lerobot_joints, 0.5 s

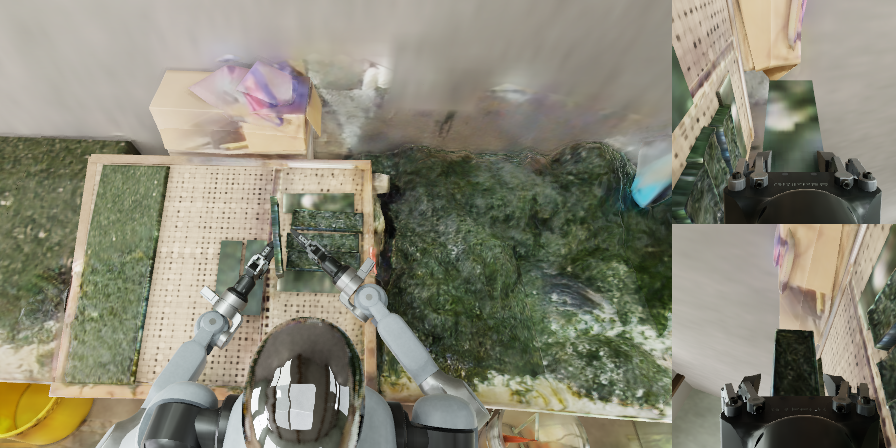R joints -50 69 -10 92 99 -13 -12, 552 98 251, 60 78 17, 32 -4 -95, 71. L joints 81 -54 -18 -100 -111 9 27, 526 153 235, 82 -51 25, -29 0 96, 51. Camera -104 -26 1269, 57 0 -82, 4 -100 2
{"right_j1.pos": -50.2, "right_j2.pos": 69.3, "right_j3.pos": -10.2, "right_j4.pos": 92.3, "right_j5.pos": 99.5, "right_j6.pos": -13.2, "right_j7.pos": -12.2, "right_grip.pos": 70, "left_j1.pos": 80.7, "left_j2.pos": -53.6, "left_j3.pos": -17.8, "left_j4.pos": -100.5, "left_j5.pos": -110.6, "left_j6.pos": 9.2, "left_j7.pos": 27.0, "left_grip.pos": 50}

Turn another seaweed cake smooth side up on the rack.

{"right_j1.pos": -37.2, "right_j2.pos": 60.4, "right_j3.pos": -15.4, "right_j4.pos": 84.7, "right_j5.pos": 81.8, "right_j6.pos": -20.7, "right_j7.pos": -26.5, "right_grip.pos": 62, "left_j1.pos": 78.9, "left_j2.pos": -38.4, "left_j3.pos": -27.7, "left_j4.pos": -99.1, "left_j5.pos": -103.8, "left_j6.pos": 11.5, "left_j7.pos": 13.1, "left_grip.pos": 36}
